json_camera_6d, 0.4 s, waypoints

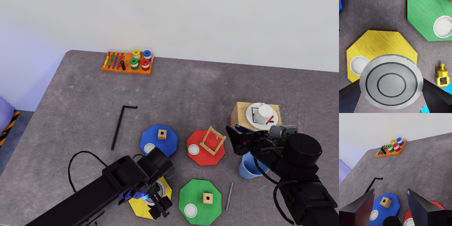R 181 45 610, -56 -51 65, 77 -2 64, 43. L -52 236 644, 14 46 88, 61 66 -44, 74. Camera 782, -1 -51 -86
{"right": {"position": [0.181, 0.045, 0.610], "rotation": [0.311, -0.859, -0.407, 0.768, -0.025, 0.640], "gripper": 0.043}, "left": {"position": [-0.052, 0.236, 0.644], "rotation": [0.778, -0.600, 0.189, 0.613, 0.656, -0.440], "gripper": 0.074}}

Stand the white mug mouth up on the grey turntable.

{"right": {"position": [0.285, 0.030, 0.662], "rotation": [0.028, -0.854, -0.519, 0.969, -0.104, 0.223], "gripper": 0.070}, "left": {"position": [-0.054, 0.258, 0.660], "rotation": [0.816, -0.495, 0.298, 0.577, 0.699, -0.422], "gripper": 0.063}}
